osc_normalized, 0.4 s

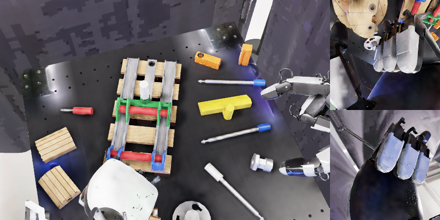R 378 -171 159, 14 99 -8, -96 11 -27, 94, tips 26 129 74, 28 10 82, 25 75 6, 39 75 -6, 52 74 -22. L 337 102 74, -6 -5 -100, 84 -54 -3, 61, tips 22 -110 71, 20 -25 75, 23 -72 9, 39 -70 -3, 56 -67 -12. Camera 171 74 698, 47 -14 -87, -29 -96 0

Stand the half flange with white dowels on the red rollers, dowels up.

[0.000, 0.000, 0.000, 0.000, 0.000, 0.000, -1.00, 0.000, 0.000, 0.000, 0.000, 0.000, 0.000, 0.000, 0.000, 0.000, 0.000, 0.000, 0.000, 0.000, 0.000, 0.000, -0.010, -0.025, -0.009, 0.060, -0.064, -0.022, -0.24, 0.000, 0.000, 0.000, 0.000, 0.000, 0.000, 0.000, 0.000, 0.000, 0.000, 0.000, 0.000, 0.000, 0.000, 0.000]
